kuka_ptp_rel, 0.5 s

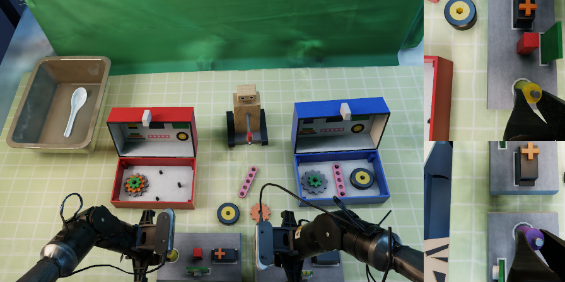R joints 44 87 -41 33 35 -74, 166 -48 55, -1 42 -91, 100 2 0, 23. L joints -8 74 -28 -34 50 104, 163 183 55, 0 -42 -91, -100 -1 0, 23. Camera -2 5 851, 49 10 -87, 5 -100 -8

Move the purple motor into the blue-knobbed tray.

R: PTP_REL {A1 -0.13, A2 0.27, A3 -0.31, A4 -0.04, A5 0.46, A6 0.22}
R: GRIP(0.0)
L: PTP_REL {A1 -0.11, A2 -0.06, A3 0.08, A4 -0.05, A5 -0.11, A6 0.00}
L: GRIP(0.0)
